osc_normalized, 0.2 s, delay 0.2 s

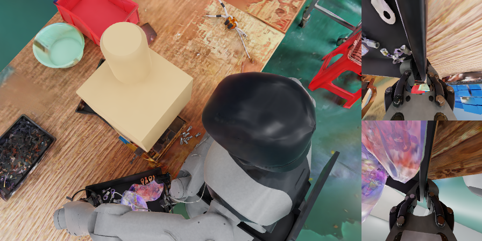R 163 288 51, 14 49 -86, -59 -65 -47, 8. L 469 461 67, 15 -18 -97, 68 73 -3, 10. Camera 137 193 1350, 15 -22 -97, -83 -56 0

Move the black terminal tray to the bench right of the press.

[-0.026, -0.079, 0.013, -0.002, -0.009, 0.084, 1.00, -0.092, 0.015, 0.012, -0.034, 0.027, 0.086, 1.00]
